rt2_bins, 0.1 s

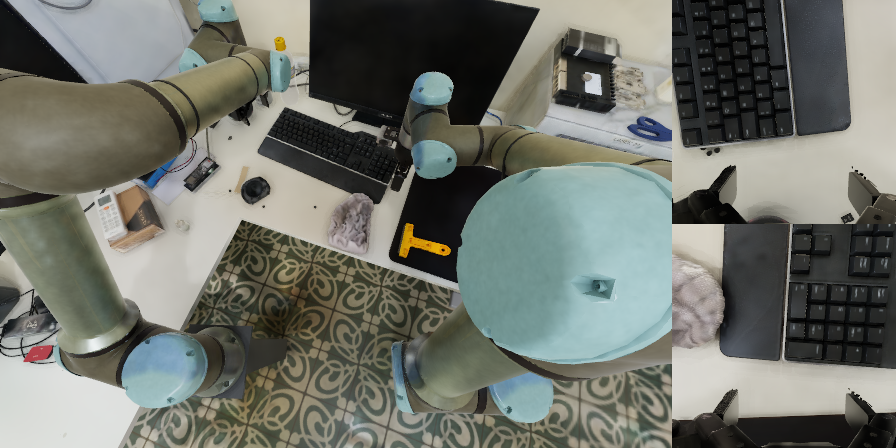R 502 -168 64, 0 0 -100, 93 -37 0, 87. L 706 279 93, 2 1 -100, -85 52 -1, 88. Camera 60 1 763, 38 2 -92, 3 -100 -1

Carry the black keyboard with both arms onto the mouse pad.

0 128 128 128 128 128 128 1 129 128 124 128 129 130 0
